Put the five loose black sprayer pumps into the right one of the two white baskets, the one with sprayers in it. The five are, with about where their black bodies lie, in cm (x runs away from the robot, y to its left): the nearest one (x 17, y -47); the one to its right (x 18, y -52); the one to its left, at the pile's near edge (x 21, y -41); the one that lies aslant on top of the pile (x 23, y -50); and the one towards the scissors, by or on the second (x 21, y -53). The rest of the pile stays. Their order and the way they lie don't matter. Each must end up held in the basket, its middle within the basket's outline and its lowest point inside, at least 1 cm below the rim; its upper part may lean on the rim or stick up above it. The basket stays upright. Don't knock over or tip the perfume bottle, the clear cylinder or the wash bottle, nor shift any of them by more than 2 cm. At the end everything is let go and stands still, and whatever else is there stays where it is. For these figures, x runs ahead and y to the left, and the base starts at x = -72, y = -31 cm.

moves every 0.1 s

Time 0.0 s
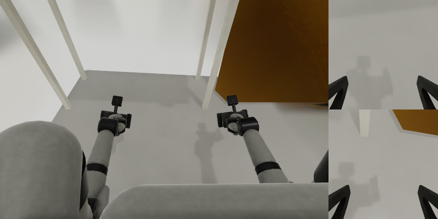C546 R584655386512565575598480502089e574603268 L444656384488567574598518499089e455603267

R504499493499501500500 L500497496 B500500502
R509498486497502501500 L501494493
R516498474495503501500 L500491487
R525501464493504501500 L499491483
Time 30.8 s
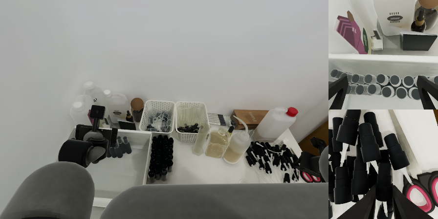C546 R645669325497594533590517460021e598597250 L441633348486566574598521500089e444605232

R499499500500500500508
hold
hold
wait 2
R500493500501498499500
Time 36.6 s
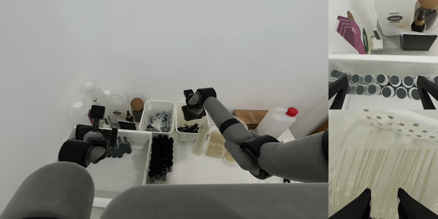C546 R536660387492592538597500522031e560588296 L441633348486566574598521500089e444605232

hold
R501491499501499501500
R502482499503497502500
R504471497504495503500
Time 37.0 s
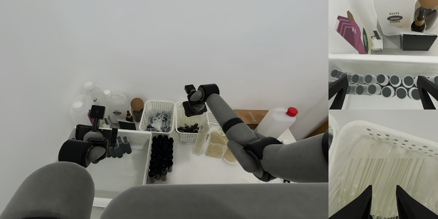C546 R536652390488590543597501524031e562589295 L441633348486566574598521500089e444605232

R505469491503493504500
R506459490504491505500e525508484
R508449491506490506500e529503486
R511445490506490507500
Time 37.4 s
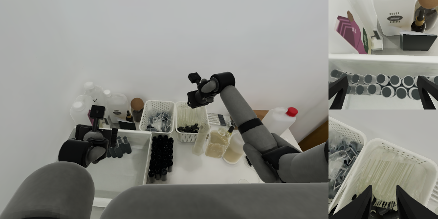C546 R536632387474584548592507538031e573591290 L441633348486566574598521500089e444605232

R520446489505491506500
R530452484504492504500
R536453481503493502500
R547468474500496499500
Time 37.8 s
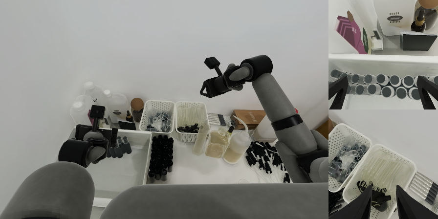C546 R548611382463578551587510548031e589587284 L441633348486566574598521500089e444605232

R553480470499499497500
R556495465496502496500
R555505463494503495500e539484466
R555508463494503495500e538480464
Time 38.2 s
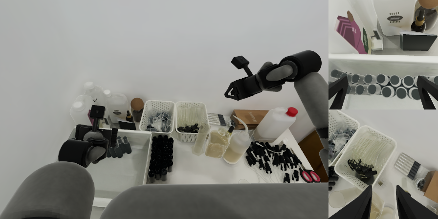C546 R569606370467581549589508545031e604582273 L441633348486566574598521500089e444605232

R560506466495504493500
R558507465495504493500
R551511463495504494500
R550519462495506493500
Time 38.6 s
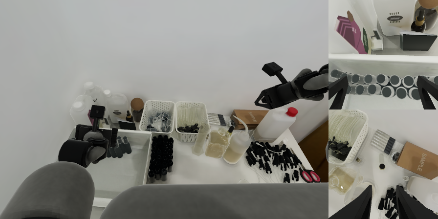C546 R594606358480585549593500537031e614576259 L441633348486566574598521500089e444605232

R548526461495507492500e512491459
R542535460495509491500e505499460
R542541461495512488500
R534548462496514488500
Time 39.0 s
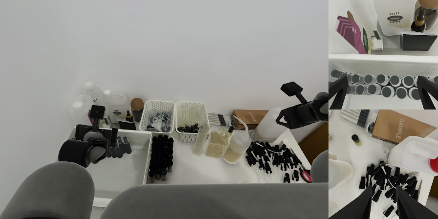C546 R612618344500588547596487524031e615577244 L441633348486566574598521500089e444605232

R530551464498515488500
R526553465498515488500
R524554466498516487500e479524475
R518554469496515488500
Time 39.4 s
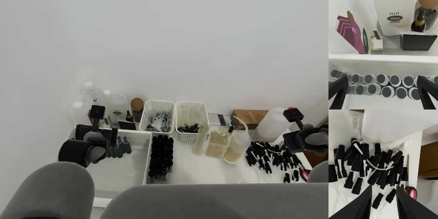C546 R623635334524586544595470505031e608587235 L441633348486566574598521500089e444605232

R518551471495515487500
R509540483493513487500e471529508
R502533492491512488500e466531521
R497521501492509491500
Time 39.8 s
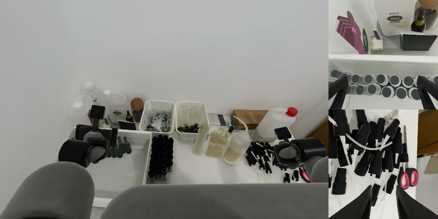C546 R628654325549583527587451492031e596598238 L441633348486566574598521500089e444605232

R499515502493507493500
R498512500494505495500
R496510499496504497500
R497504499498502499500
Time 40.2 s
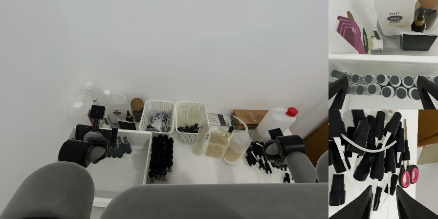C546 R628658326556580519582445489031e590603244 L441633348486566574598521500089e444605232

R498502498
R498500498
R498501498
R498501498
R498501498
R498500498
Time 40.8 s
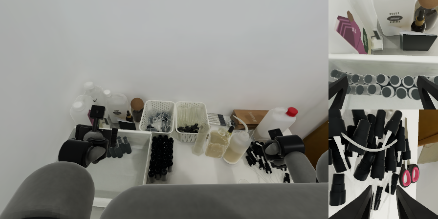C546 R628659326557580518582444489031e589603244 L441633348486566574598521500089e444605232

hold
hold
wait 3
R500500500500502504500
R501500500500503507500
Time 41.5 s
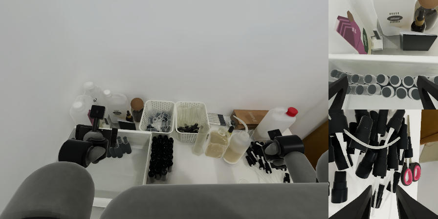C546 R627660325555582516584446489031e589603244 L441633348486566574598521500089e444605232

R502499501502505513500
R506497502503508516500
R506498502504509518500e495501507
R503499502505508519500e495501506
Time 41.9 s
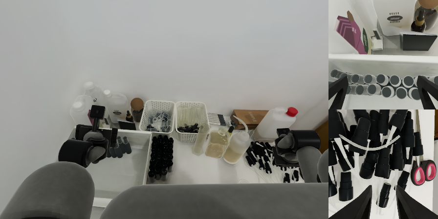C546 R628660325536592515592468479031e589603246 L441633348486566574598521500089e444605232

R503499501506508518500
R504499501507508518500
R503499501508508518500
R504499501508508518500
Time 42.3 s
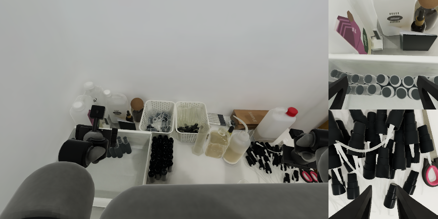C546 R629660325514597521594494467031e589603247 L441633348486566574598521500089e444605232

R503499502508507516500
R504498503509507514500
R503497503507505510500
R503498503506503507500e506495497
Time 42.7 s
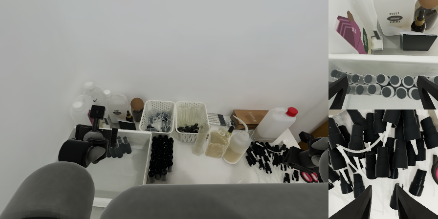C546 R629661325497596529590515460031e590603247 L441633348486566574598521500089e444605232

R501497504504501504500e506495497
R508497499
R507498498
R506498498
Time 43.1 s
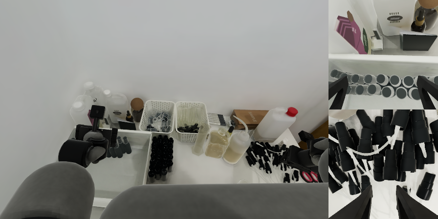C546 R628660326494595531590519460031e591602247 L441633348486566574598521500089e444605232

R506498499
R506498499
R504498500
R502499499
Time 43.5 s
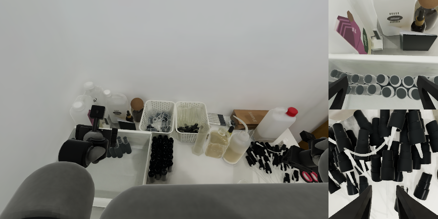C546 R629660326495595532590518460031e591602247 L441633348486566574598521500089e444605232

hold
hold
R501498501
R501498501
R500498501
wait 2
R501505502499500500500
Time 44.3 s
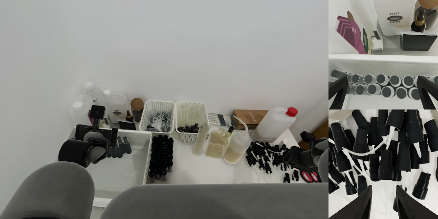C546 R630661325496595532590518459031e591602247 L441633348486566574598521500089e444605232

R501510503498499501500
R501510504497499501500
R499505505
R499503505
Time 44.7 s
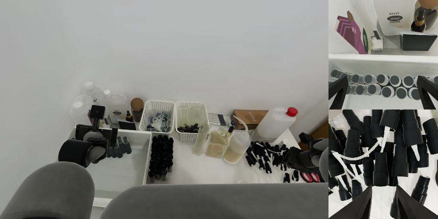C546 R631664326496596529589517458031e592601249 L441633348486566574598521500089e444605232

R498506504
R496508503e505495501
R496507504e506495501
R499505502
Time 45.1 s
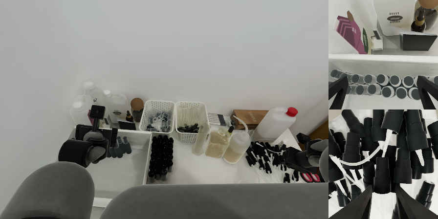C546 R631667327495595529589517459031e594600249 L441633348486566574598521500089e444605232

R498504500499499501495
R497501502500499501495
R498499503500499500495
R497499502500499500495
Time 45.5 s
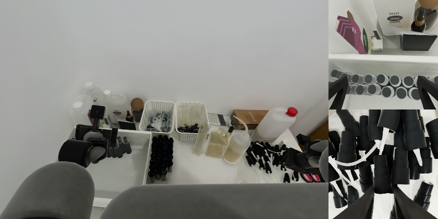C546 R631667327496596529590517459024e594600249 L441633348486566574598521500089e444605232

R496499502500499501495
R496500502500499501495
R497500501500499501495
R499499500500500500495
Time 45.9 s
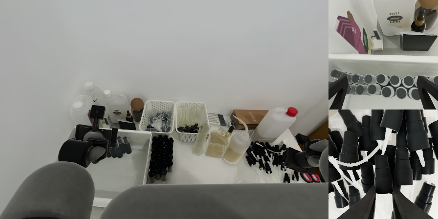C546 R631667327495596528590517459021e594600249 L441633348486566574598521500089e444605232

R500499500500500500495
R499499500500500500508
hold
hold
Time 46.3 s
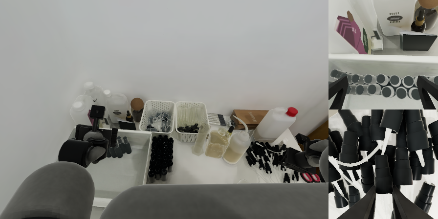C546 R631667327495596528590516459021e594599249 L441633348486566574598521500089e444605232

hold
R500494499501498499500
R500488499502496498500
R501479497503493497500
R503472495504492496500
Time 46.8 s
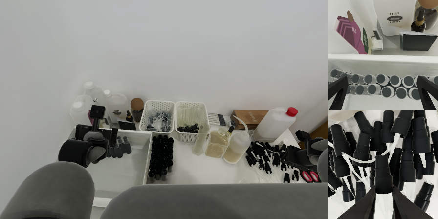C546 R630661328496594533593515467021e596598245 L441633348486566574598521500089e444605232

R502461497506488494500
R497455499506485494500
R488453507505483494500
R480452515504481495500
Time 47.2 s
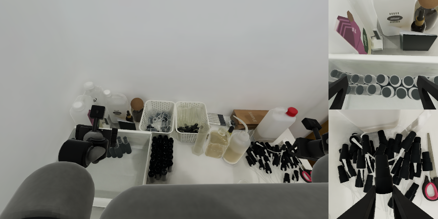C546 R627643331495591541599510489021e603592238 L441633348486566574598521500089e444605232

R473452521503480496500e527470504
R476452522502481495500e528467511
R474453525503482495500
R472451528504483496500
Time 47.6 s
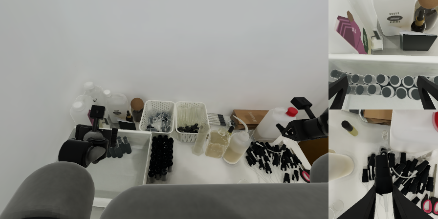C546 R615625340489590543599505515021e612582243 L441633348486566574598521500089e444605232

R464456530504484498500
R460462530504485499500
R454471529504487501500e510477529
R454473531505489501500e507478531
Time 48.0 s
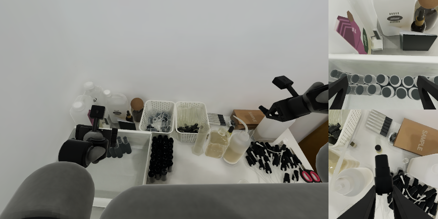C546 R597612351478588543593505536021e616574253 L441633348486566574598521500089e444605232

R453479533506492501500
R452483534506494502500
R447488533505496505500
R448491533505497505500
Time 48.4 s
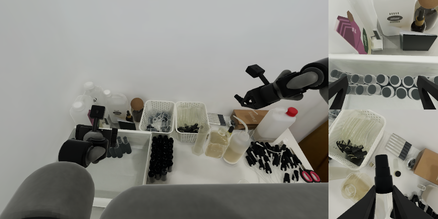C546 R576609363471584545589507544021e612574267 L441633348486566574598521500089e444605232

R447492533505497505500e481502535
R446494531504497504500e479500534
R447494533505498504500
R446496534505498504500
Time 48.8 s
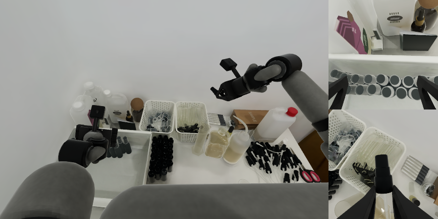C546 R555610374464581547587510548021e602577280 L441633348486566574598521500089e444605232

R447510529502500503500
R450519528
R458533523499505499500
R465542518497507496500
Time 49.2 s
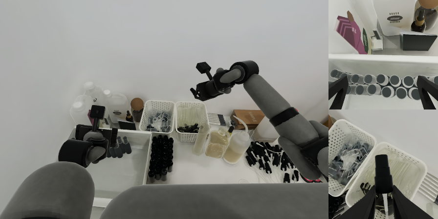C546 R538622384467582547589510544021e587582290 L441633348486566574598521500089e444605232

R476550512495509494500
R481554508495509494500e453519507
R488552506495510494500e454518504
R486555500492510496500
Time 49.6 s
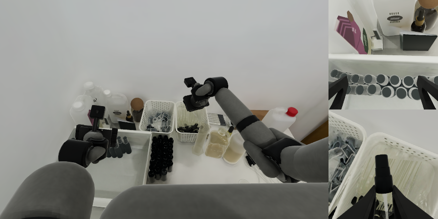C546 R532644387482588544595503532021e570588294 L441633348486566574598521500089e444605232

R490545500494508496500
R494533503496507496500
R496519505498505497500e473500505
R497510506499503498500e477501503
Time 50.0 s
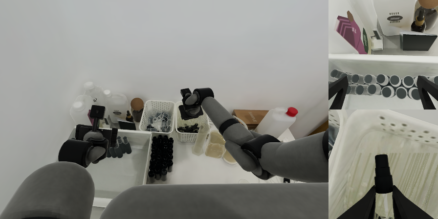C546 R532658387492591540597498524021e560588296 L441633348486566574598521500089e444605232

R492504502
R494503497
hold
R501502499
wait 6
